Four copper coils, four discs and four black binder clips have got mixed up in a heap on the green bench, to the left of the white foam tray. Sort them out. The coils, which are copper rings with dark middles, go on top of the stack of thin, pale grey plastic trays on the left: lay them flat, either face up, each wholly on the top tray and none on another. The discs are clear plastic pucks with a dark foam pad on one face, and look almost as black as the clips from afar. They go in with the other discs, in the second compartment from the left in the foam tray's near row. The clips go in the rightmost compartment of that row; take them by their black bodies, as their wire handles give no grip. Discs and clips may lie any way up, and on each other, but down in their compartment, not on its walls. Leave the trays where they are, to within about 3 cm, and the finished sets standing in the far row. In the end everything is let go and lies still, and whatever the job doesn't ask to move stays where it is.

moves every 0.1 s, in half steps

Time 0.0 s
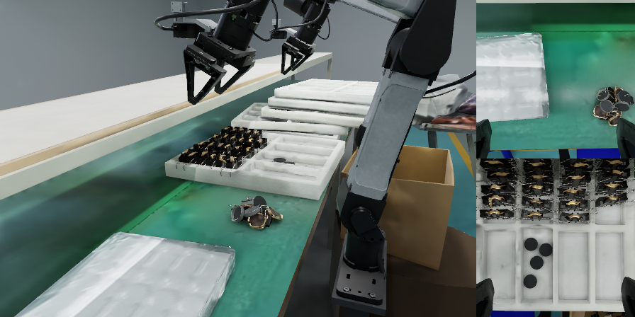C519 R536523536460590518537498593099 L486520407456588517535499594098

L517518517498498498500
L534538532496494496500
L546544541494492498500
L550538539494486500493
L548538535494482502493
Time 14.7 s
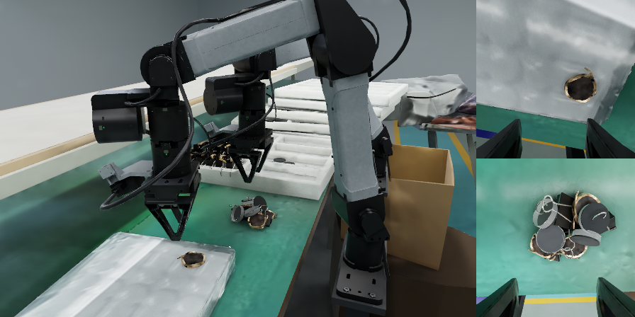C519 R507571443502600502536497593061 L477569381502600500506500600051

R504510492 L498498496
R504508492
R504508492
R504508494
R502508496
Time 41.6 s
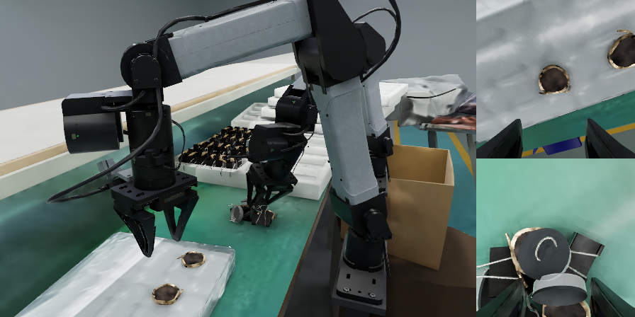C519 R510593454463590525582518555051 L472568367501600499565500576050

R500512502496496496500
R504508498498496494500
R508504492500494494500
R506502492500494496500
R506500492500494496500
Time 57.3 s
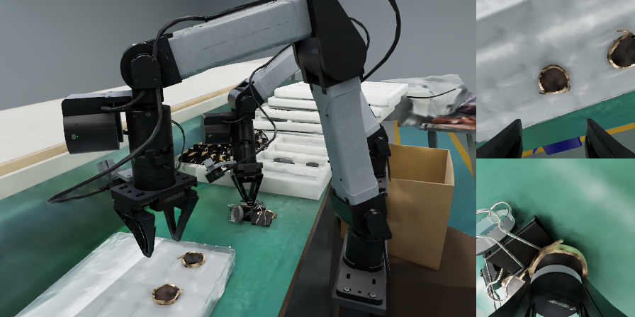C519 R506594456509595470481531593035 L472569367501600499565500576050

R498498502500500502492
R500498502500500500492
R500498502500500500495
R500498500500500500506
R486472507500502506500
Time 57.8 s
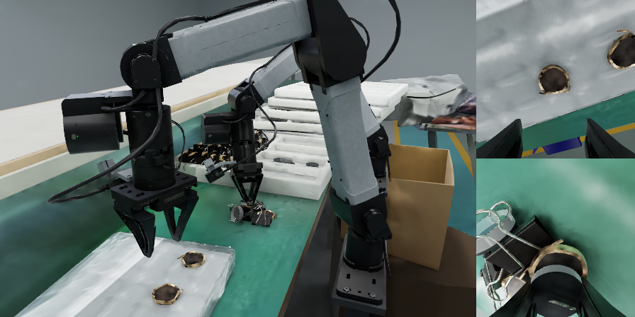C519 R506594456509595470481531593034 L472569367501600499565500576050

R471446512497504512500
R473420517497504512500
R469396518497502514500
R480392505497498512500
R488402493497494510500
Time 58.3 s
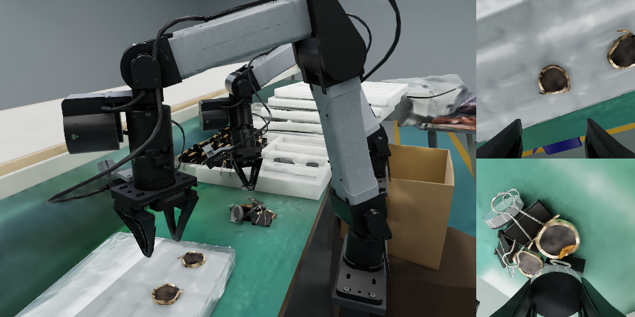C519 R506584459513595471484531594034 L472569367501600499565500576050

R490432491497496510500
R484454491497496512500
R484462493497496514500
R484464493497498514500
R484466493497498514500
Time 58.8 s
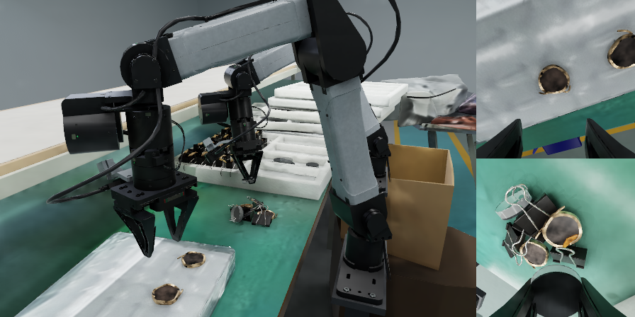C519 R507581459514595471484531594034 L472569367501600499565500576050

R486466493497498512500
R488468493497498512500
R490478495498498508500
R496492498
hold
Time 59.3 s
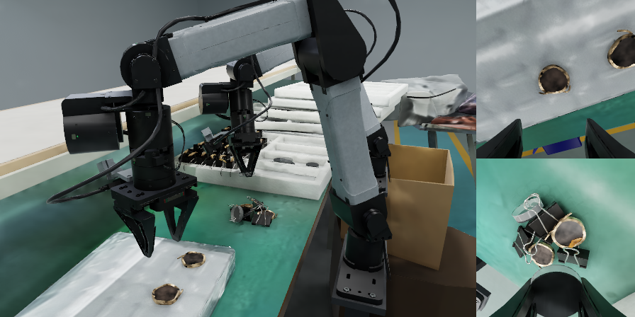C519 R505577459508595470481531593034 L472569367501600499565500576050

hold
hold
R502504500
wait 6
R510506529504500500500
R519508557510500501500
R529512582514500501500
R520504577512502505500
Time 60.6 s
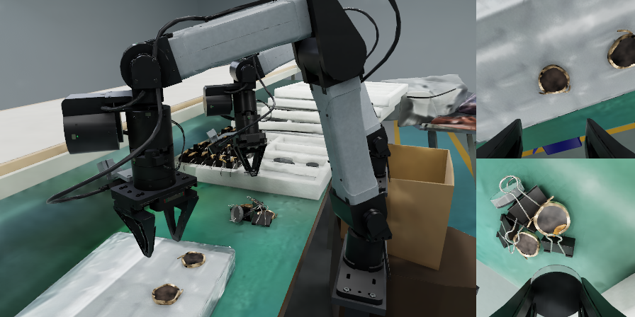C519 R508578465510596473481528594034 L472569367501600500565500576050

R520504581512502505500
R522506581514500505500
R525510592514500505500
R520508577512500505500
R522506577514498505500
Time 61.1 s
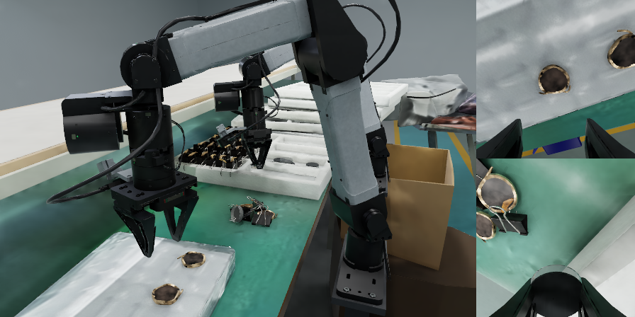C519 R513579480508597479482522596034 L472569367501600500565500576050

R525508582514498505500
R529508592516500505500
R522506573512500505500
R522506571512498505500
R526506578514496503500
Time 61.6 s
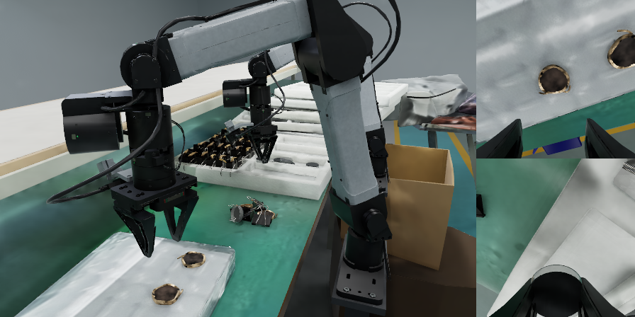C519 R517580494506599485482516597034 L472569367501600500565500576050

R531506592516498503500
R522504567512498503500
R522506567512496503500
R526508574512496503500
R533508590514498503500
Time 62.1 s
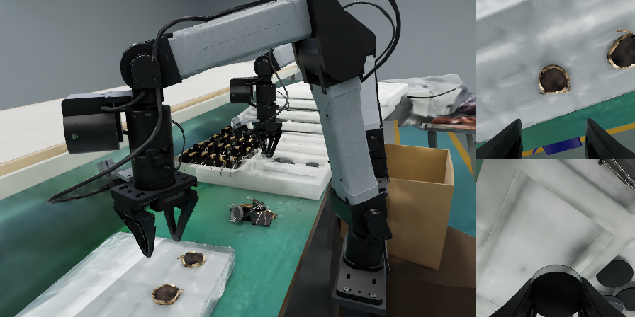C519 R521580508504600491482509598034 L472569367501600500565500576050

R535514594516498505500
R533522592516496505500
R535526582516496501500
R533548560510496497500
R530568540506496492500
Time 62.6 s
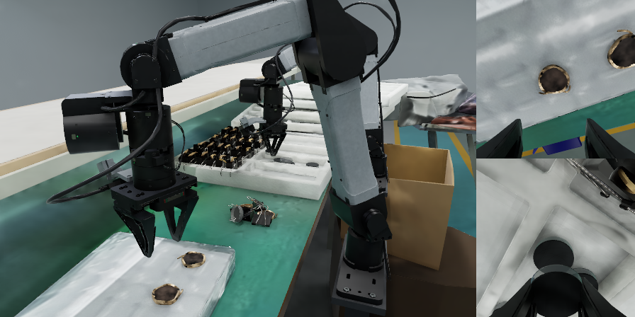C519 R525585523499600499481501598034 L472569367501600500565500576050

R527568522502498492500
R525564511501498490500
R522548505499500490500
R520534505499502490500
R504512504500502496514
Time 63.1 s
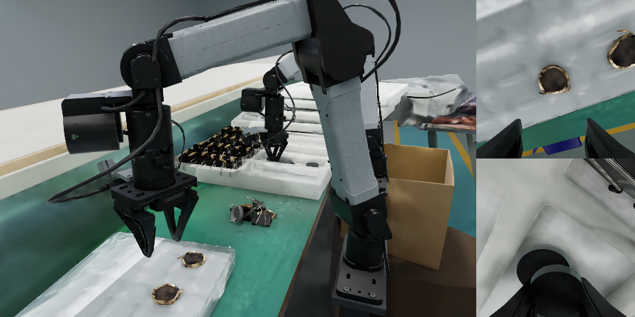C519 R526591524500600500479500598037 L472569367501600500565500576050

R490494501500500504509
R490458501
R490422501
R480402471502500504504
R469402438504498508500
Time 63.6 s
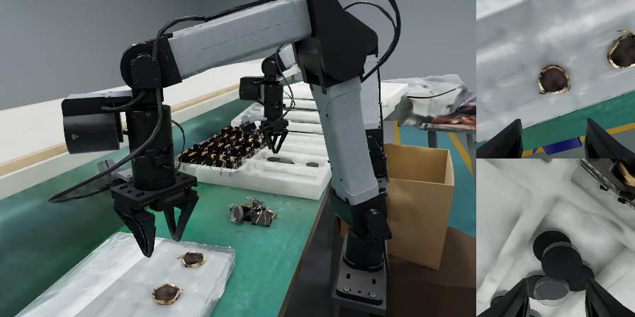C519 R525580521501600499477501597045 L472569367501600500565500576050

R469436418504500506507
R473466418502504504505
R478484423502508500500
R485490447502510500500
R483492447502512500505
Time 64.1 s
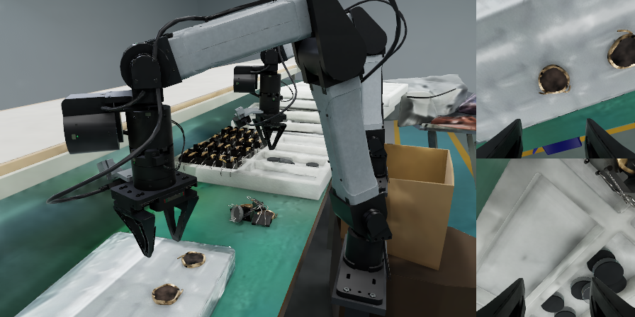C519 R521572504499600500472500596052 L472569367501600500565500576050

R483494441500510498505
R480494425500508498500
R483502445500510496500
R485506445500510494505
R483504439500510494505
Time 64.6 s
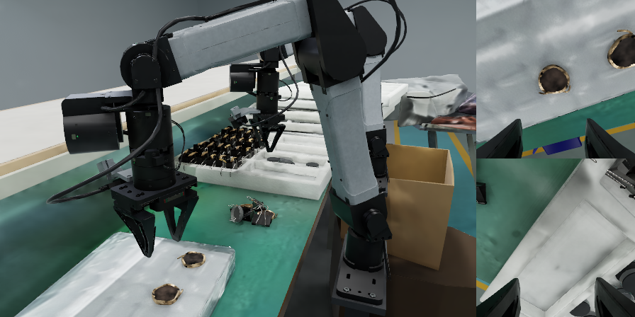C519 R518570490499600499471500596059 L472569367501600500565500576050

R478502423500506496500
R483504443502508496500
R483504443502508496505
R483504437502508494505
R478504423502506496500
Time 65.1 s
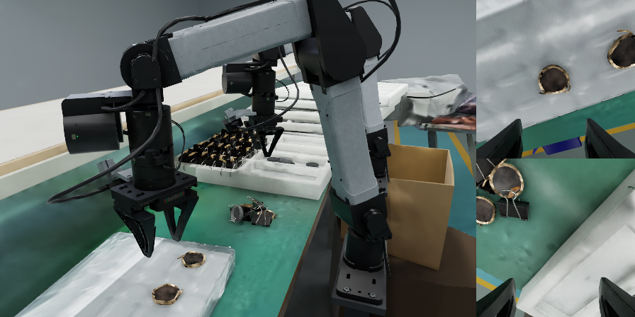C519 R515568475500600499469501595065 L472569367501600500565500576050

R483506443502508496500
R485518453502510496500
R484526459502510496500
R486530457502508494500
R490528461502506494500
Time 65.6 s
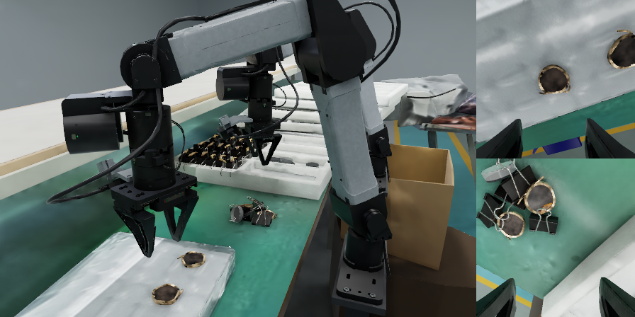C519 R513570464501600500469501595065 L472569367501600500565500576050

R490524469502506496500
R491520477500506498500
R491524487500506498500
R492530494500506498500
R492534496502506496500
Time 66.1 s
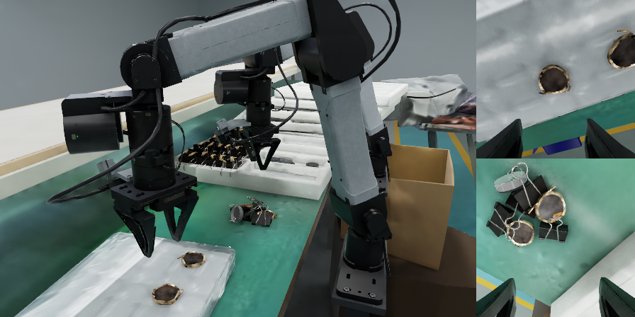C519 R511571461500600499470501595065 L472569367501600500565500576050

R498540500502504494500
R502544502504504494500
R504540502504504494500
R508536504504504492500
R506530502502504492500
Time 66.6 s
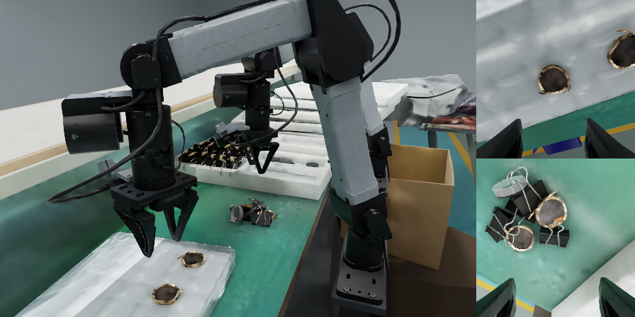C519 R511573460499600499470501595065 L472569367501600500565500576050

R506530502502504492500
R506530502502504492500
R506530504504504492500
R506524504504504494500
R502514502
hold
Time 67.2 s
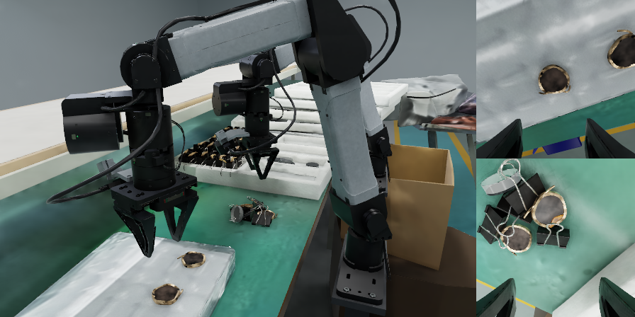C519 R511576460503600500472501596065 L472569367501600500565500576050

hold
hold
R498530498502498500495
R496560494504498502495
R502576496506498500493
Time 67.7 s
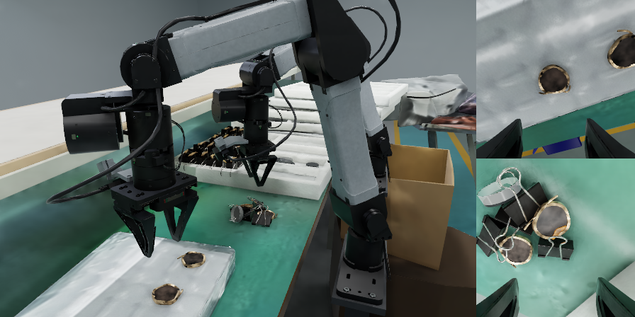C519 R510582459501600500471501596059 L472569367501600500565500576050

R506570500506498498495
R504558504
R500544506
R502536506
R502526506
